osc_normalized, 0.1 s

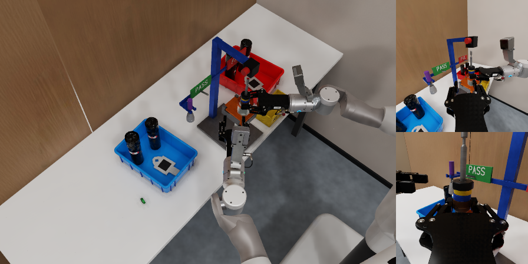R 554 -21 243, 73 69 0, 69 -73 1, 30. L 524 68 267, 64 -77 -3, -77 -64 0, 47. Camera 168 610 1183, 37 -40 -84, -73 -68 0

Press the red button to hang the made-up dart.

[0.001, -0.008, 0.000, 0.000, 0.000, 0.000, 1.00, 0.008, -0.010, -0.002, 0.000, 0.000, 0.000, -0.33]
